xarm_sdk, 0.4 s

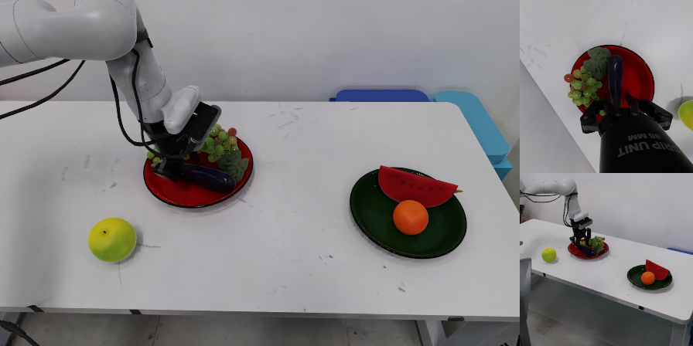R 516 194 48, 21 2 -98, -98 -8 -21, 49. Camera 134 -190 611, 58 31 -75, 46 -89 -2
arm.set_servo_cartesian([516.2, 193.6, 48.0, -168.0, 0.1, -85.5])
arm.set_gripper_position(499)

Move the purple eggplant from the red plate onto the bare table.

arm.set_servo_cartesian([519.1, 194.0, 32.2, -168.2, 0.1, -85.4])
arm.set_gripper_position(497)
